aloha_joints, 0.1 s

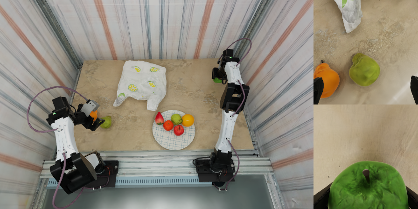R joints -11 143 131 -58 0 -2, 554 -416 60, 33 -7 -94, -17 -99 1, 64. L joints 27 61 50 -61 36 62, 232 314 164, 49 -41 -77, -64 -76 -1, 94. Camera -169 -7 965, 50 0 -87, -1 -100 -1
[0.477, 1.073, 0.870, -1.060, 0.637, 1.085, 0.98, -0.197, 2.495, 2.286, -1.017, 0.000, -0.027, 0.67]

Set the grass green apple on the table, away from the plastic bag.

[0.477, 1.073, 0.871, -1.060, 0.637, 1.085, 1.00, -0.194, 2.528, 2.262, -0.937, -0.005, -0.004, 0.55]
